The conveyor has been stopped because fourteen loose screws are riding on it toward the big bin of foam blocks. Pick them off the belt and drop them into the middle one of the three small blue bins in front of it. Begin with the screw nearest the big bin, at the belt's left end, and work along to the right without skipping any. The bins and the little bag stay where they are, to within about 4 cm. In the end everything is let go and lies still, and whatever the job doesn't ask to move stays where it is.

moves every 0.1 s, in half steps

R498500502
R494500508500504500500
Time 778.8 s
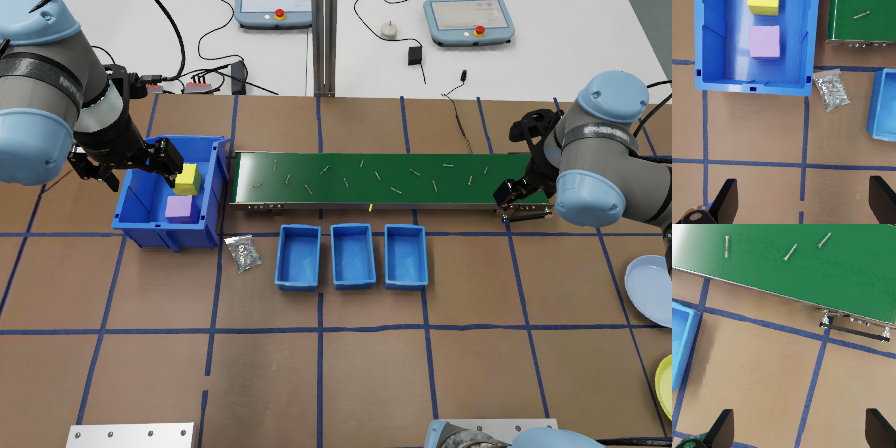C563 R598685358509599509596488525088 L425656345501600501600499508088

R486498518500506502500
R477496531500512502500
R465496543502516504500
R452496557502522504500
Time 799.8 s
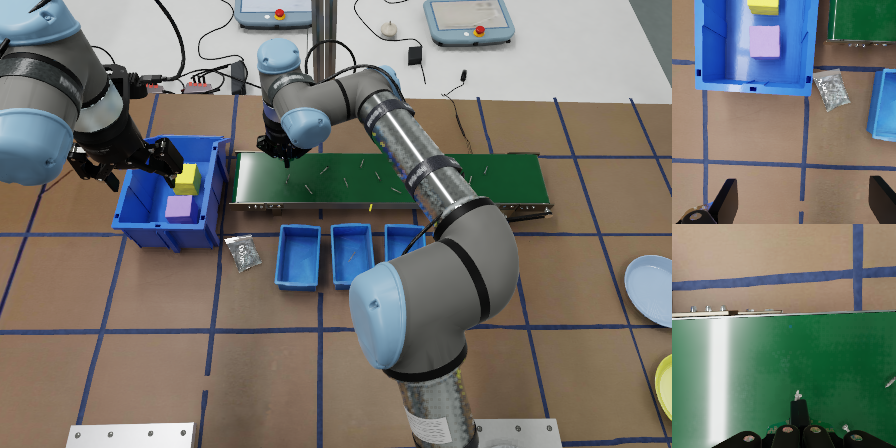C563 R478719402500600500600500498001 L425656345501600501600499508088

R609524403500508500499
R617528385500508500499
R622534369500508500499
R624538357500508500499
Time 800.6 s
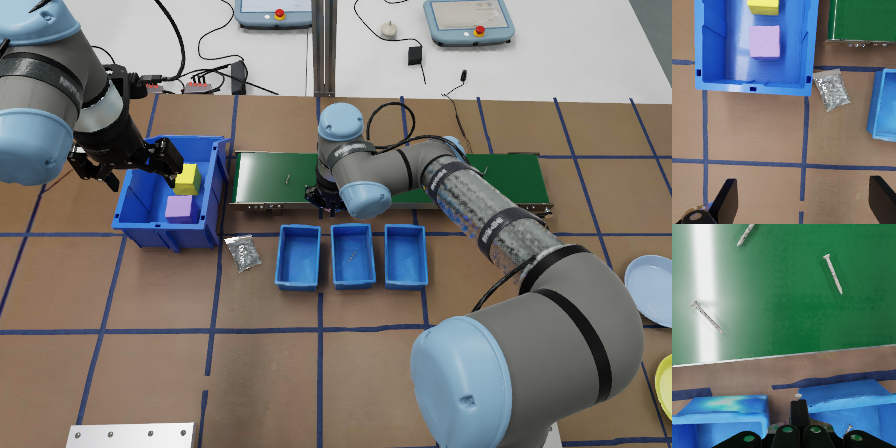C563 R505727371500600500600500491001 L425656345501600501600499508088

R584540368
R567534390
R548526417500504500499
R531518447
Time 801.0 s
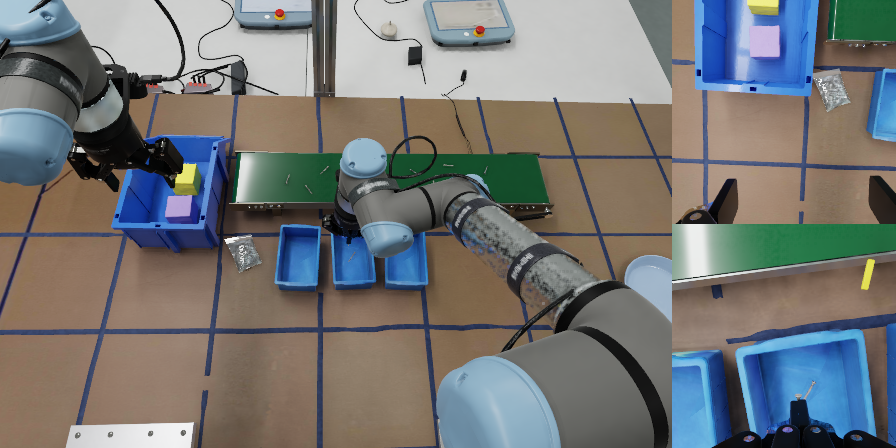C563 R514731357500600500599500489001 L425656345501600501600499508088

R519510468
R508506484
R504502492
hold
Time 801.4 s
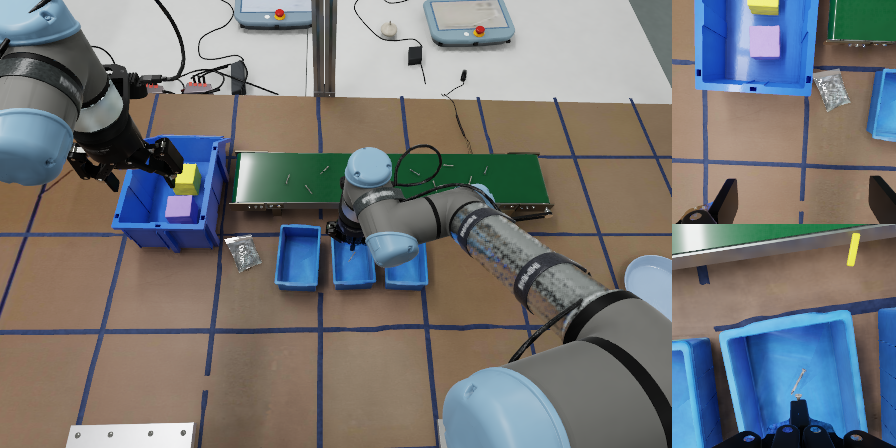C563 R515732354500600500599500489001 L425656345501600501600499508088

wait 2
R500514500
R500526500
R500536502
R500546500
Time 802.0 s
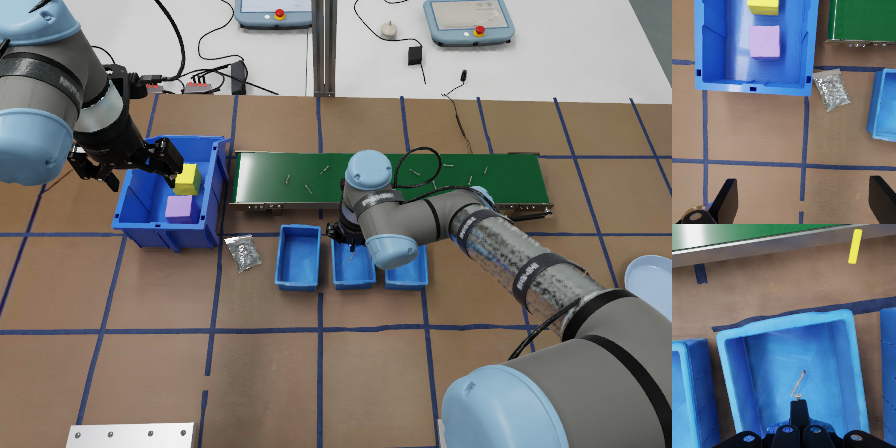C563 R515734354500600500599500488001 L425656345501600501600499508088

R500546500
R500540500500500500519
R500532500500500500519
R500480500500500500519
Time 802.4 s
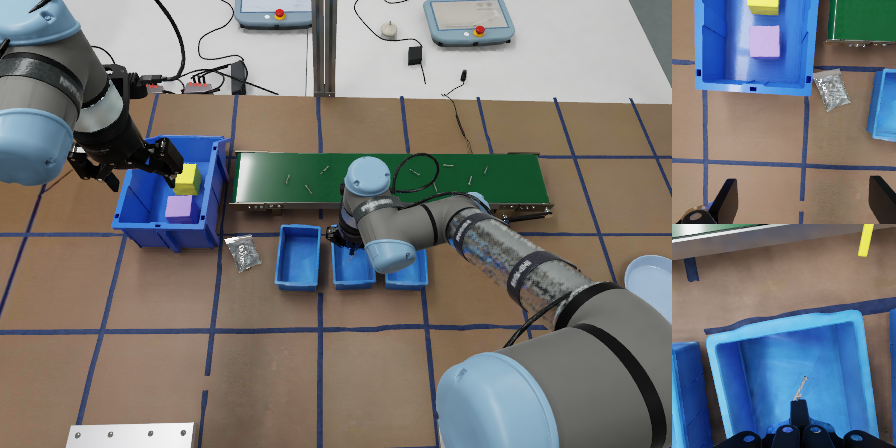C563 R515738354500600500599500488001 L425656345501600501600499508088

R500430500500500498519
R481390520500500498507
R463360543
R465386541
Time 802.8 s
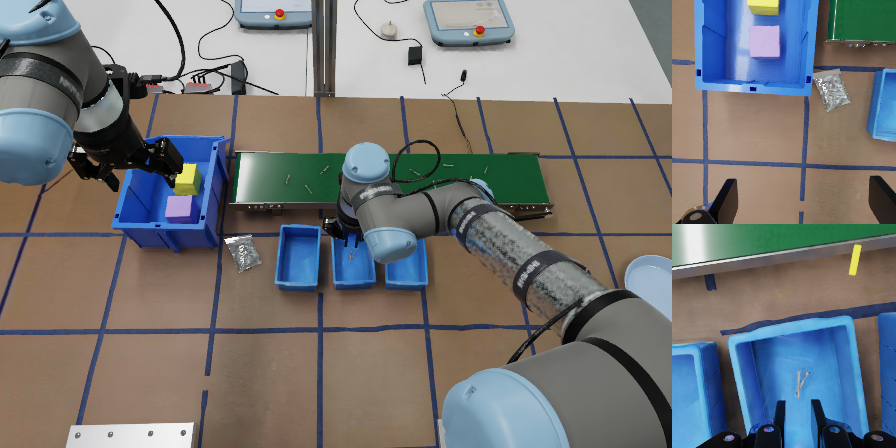C563 R514728356500600500599500488020 L425656345501600501600499508088

R471420531
R481452520
R490476510
R494488504
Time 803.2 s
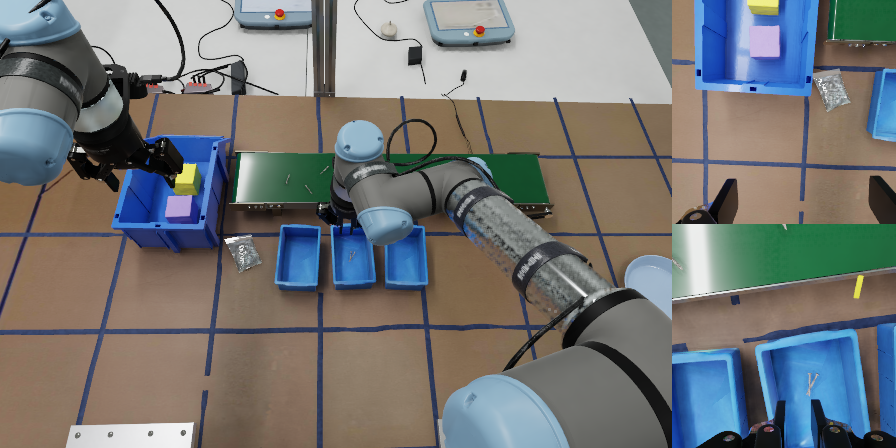C563 R511721359500600500599500488020 L425656345501600501600499508088

R498494502
hold
R494498508
R479496529
R456496561498504500500
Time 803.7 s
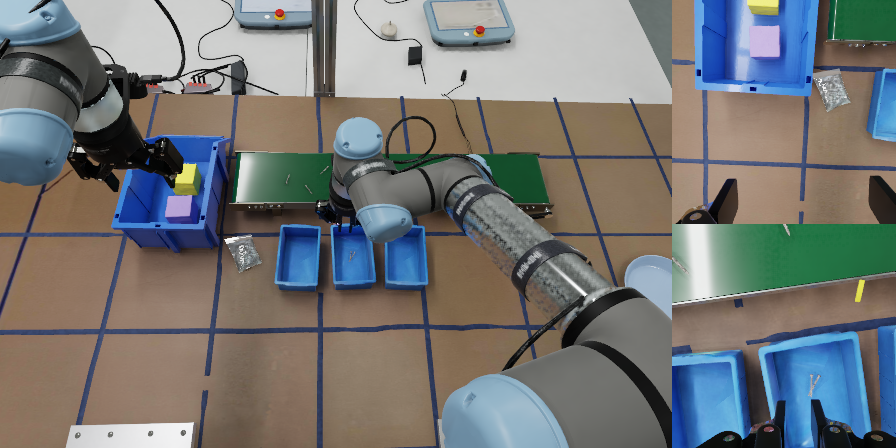C563 R510719361500600501599500488020 L425656345501600501600499508088

R431500596
R407504626498508500500
R384512647500510500500
R368520657500512500500
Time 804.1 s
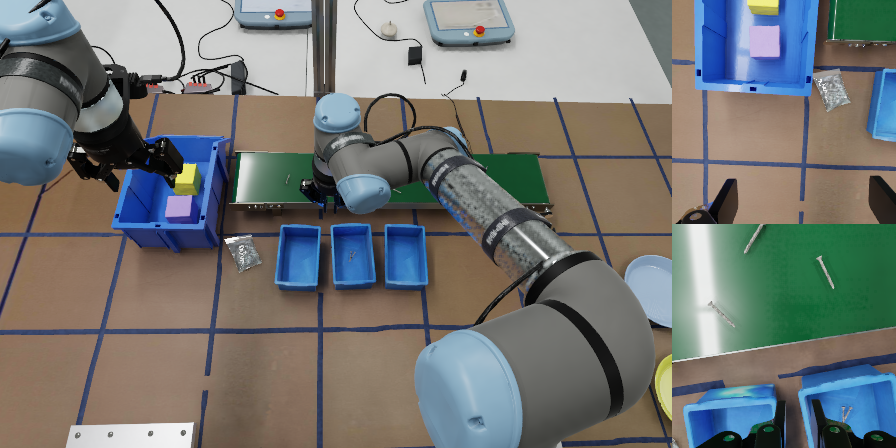C563 R500719375500600500599500485020 L425656345501600501600499508088

R362530654500512500500
R362538642500512500500
R373544623500512500500
R389544597498510500500
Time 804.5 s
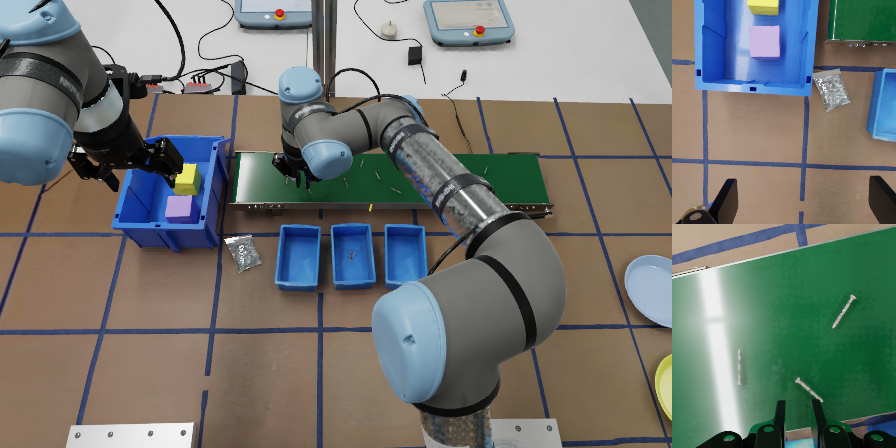C563 R484723392500600500598500480020 L425656345501600501600499508088

R416538570498508500500
R445528543
R467518523
R482512510
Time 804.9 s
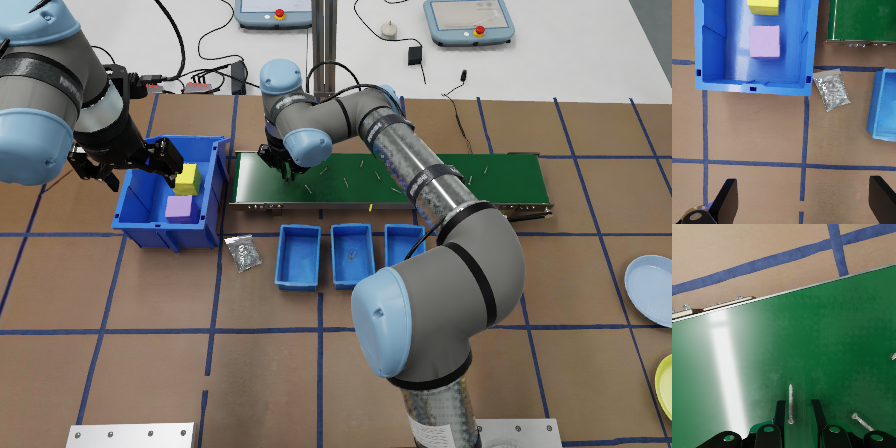C563 R477726399500600500597500477020 L425656345501600501600499508088

R490508504
R494506500
R496506500
R498504500
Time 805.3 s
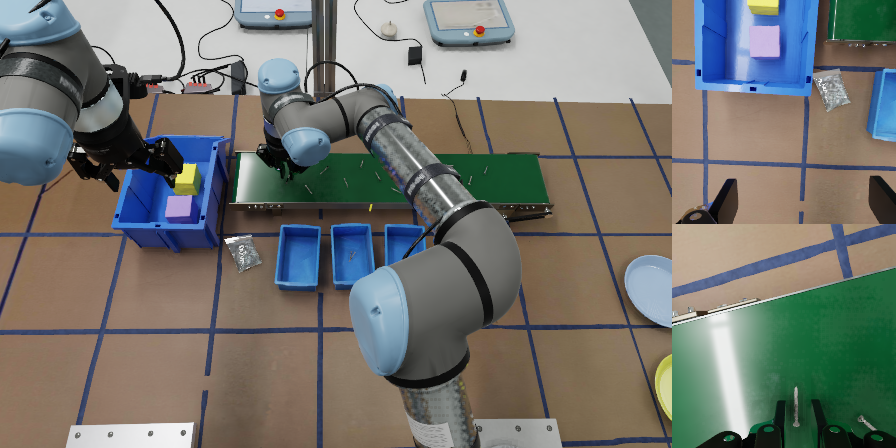C563 R476726399500600500597500477020 L425656345501600501600499508088

R498504498
R498504498
R498504498
R498504498
R498504498
R498504498
R498504500
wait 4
R500502500500500500493
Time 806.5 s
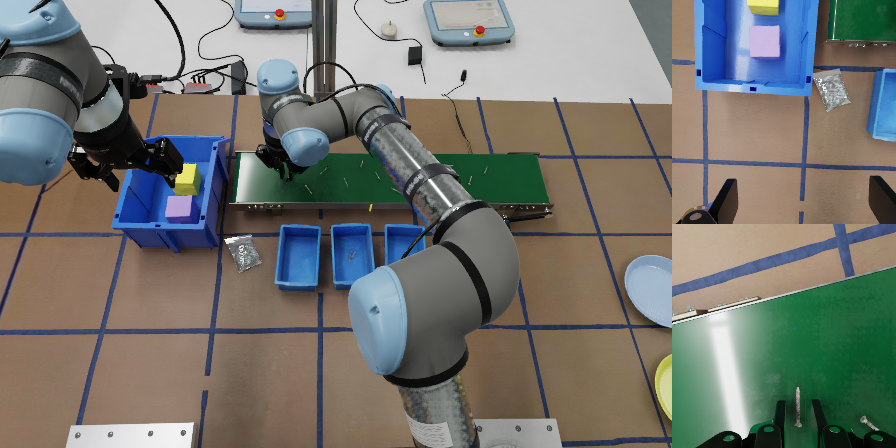C563 R476727399500600499597500477020 L425656345501600501600499508088

R500504500500500500493
R500506500500500500493
R500508500
R500508500
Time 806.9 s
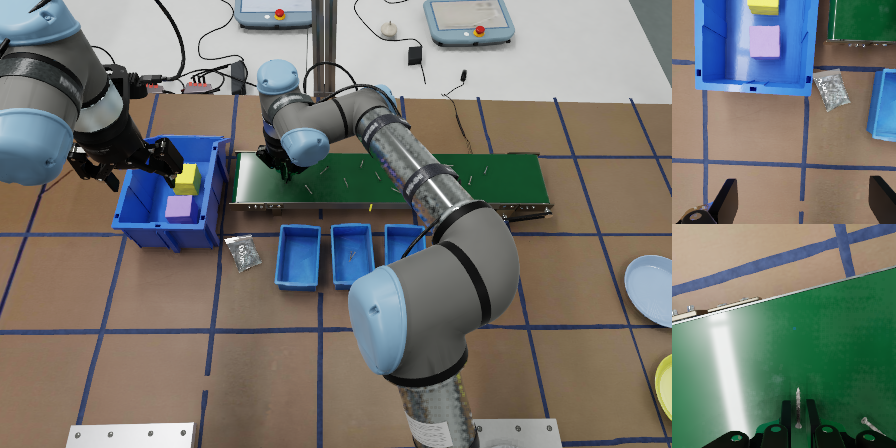C563 R476727399500600499597500477013 L425656345501600501600499508088

R500510500
R500510500
R500510500
R500510500
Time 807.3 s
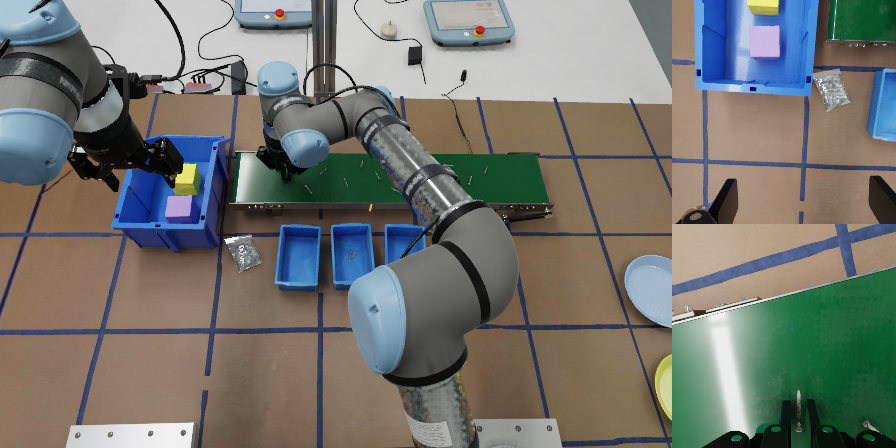C563 R476728399500600499597500477013 L425656345501600501600499508088

R502510500
R502508500
R502506498
R502504500
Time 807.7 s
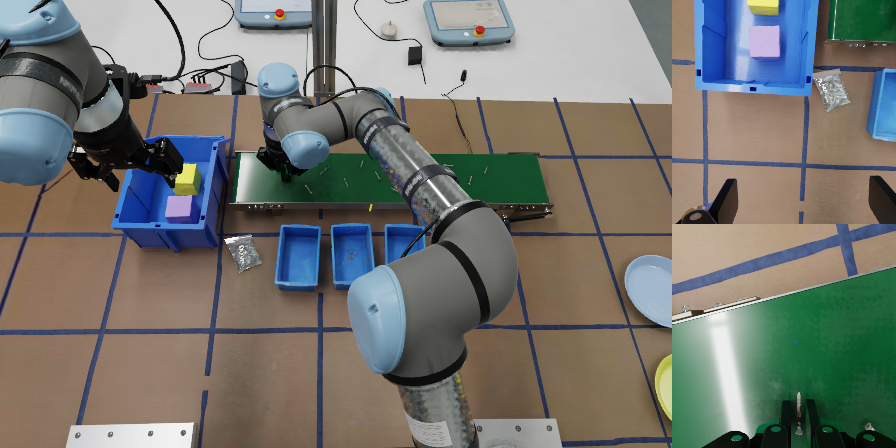C563 R476729399500600499597500477013 L425656345501600501600499508088

R500504500
hold
R500502500502498500486
R500500500502498500486
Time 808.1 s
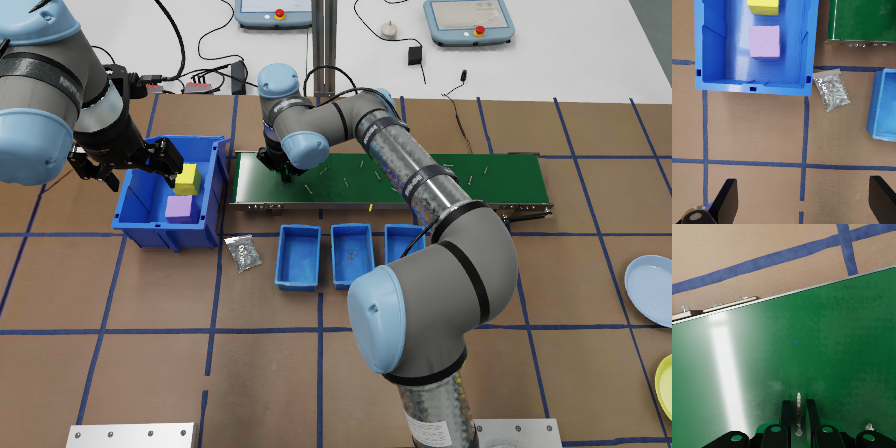C563 R475729399500600500597500477013 L425656345501600501600499508088

R500500500500498500486
hold
R500500500
hold
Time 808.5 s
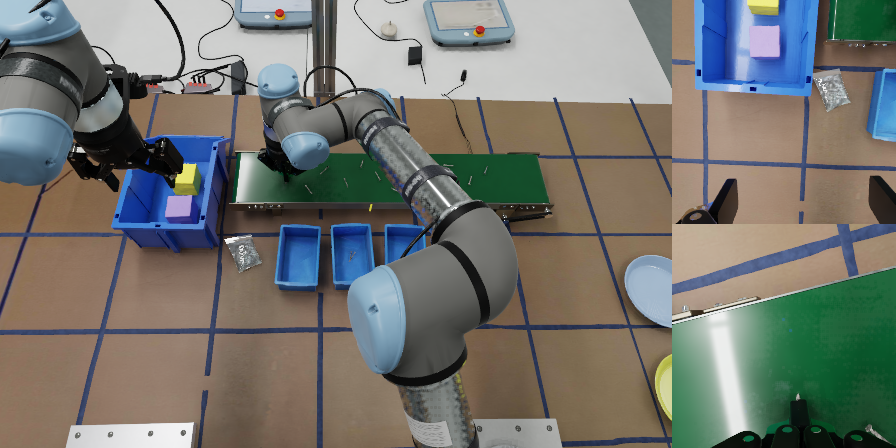C563 R476729399500600500597500478002 L425656345501600501600499508088

hold
hold
hold
R508456492
R516412484
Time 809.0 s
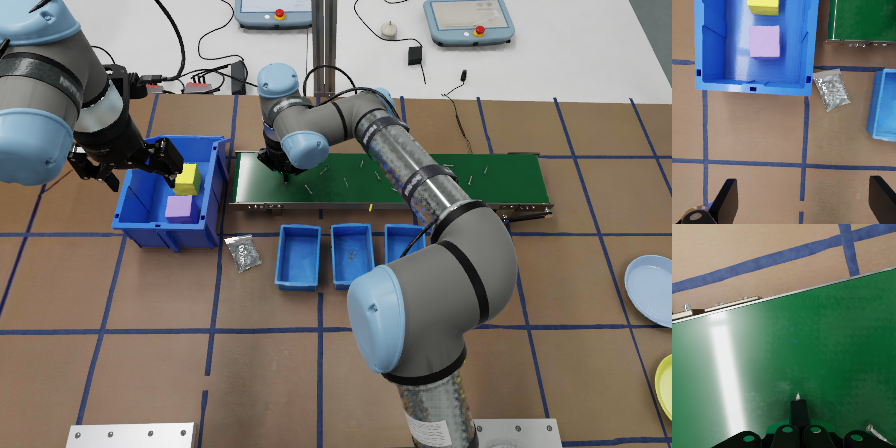C563 R475729399500600499598500478002 L425656345501600501600499508088

R514412484
R512422488
R508450492
R506472496
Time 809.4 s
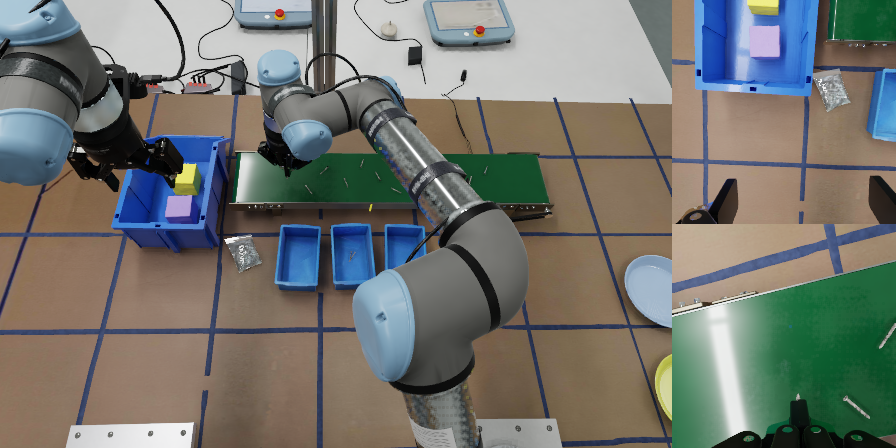C563 R477720397500600499598500478002 L425656345501600501600499508088

R504482500
R502488500
R502490500
R502492502
R502492502
R502492502
R502492502
R500494500
R500494500
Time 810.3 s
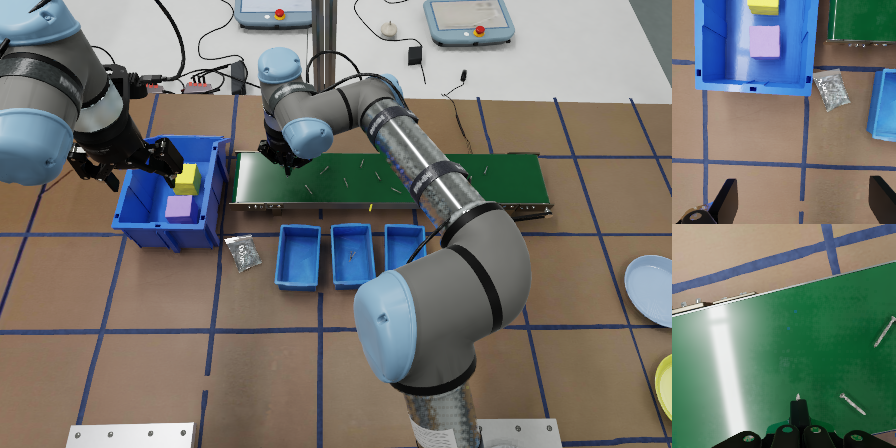C563 R477719397500600499598500478002 L425656345501600501600499508088

R500494500
hold
hold
R506500496
